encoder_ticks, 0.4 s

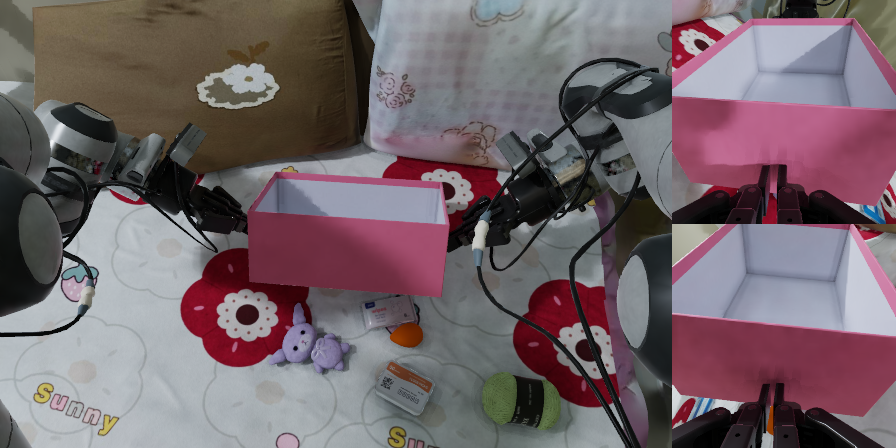R joints 14 31 -18 -112 58 89 -108, 480 -114 162, -39 80 -45, 80 4 -60, 8. L joints 15 27 -1 -119 -53 96 106, 479 201 153, -22 -89 -41, -77 -10 63, 10. Camera 65 29 990, 46 4 -89, 9 -100 0
2211,2401,1839,779,2709,3065,823,8,2215,2353,2038,699,1439,3142,3251,10

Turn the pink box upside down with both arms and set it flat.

2184,2442,1888,716,2890,2985,987,8,2294,2431,2062,719,1410,2958,3090,10
